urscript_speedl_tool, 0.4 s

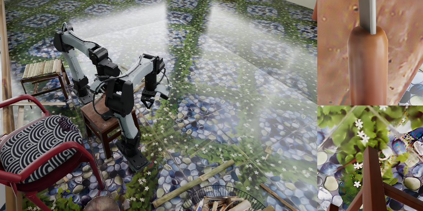R -39 730 768, -1 100 0, -24 0 -97, 94. L -301 771 892, -2 100 3, -90 -3 43, 18. Camera 1072, 0 71 71, 100 0 0

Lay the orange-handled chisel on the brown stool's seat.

speedl(in_tool([0.000, 0.000, 0.000, 0.00, 0.00, 0.00]), a=5) # right
rq_move(9) # right
speedl(in_tool([0.061, -0.026, 0.027, 0.00, 0.00, 0.57]), a=5) # left
rq_move(255) # left
